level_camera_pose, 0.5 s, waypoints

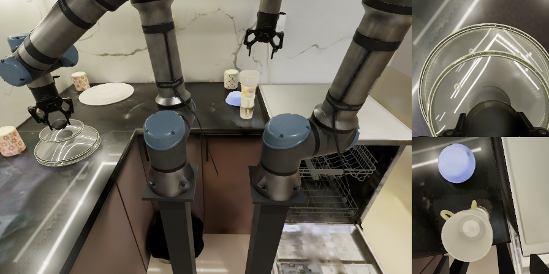R 217 294 990, -7 100 4, 97 8 -23, 87. L -570 466 771, 0 100 1, 81 0 59, 59. Camera 579, -1 57 82, 100 3 0
R554573498493600504597508477087 L358617443500600501581500559059

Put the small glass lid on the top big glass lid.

L358618443500600501581499559019
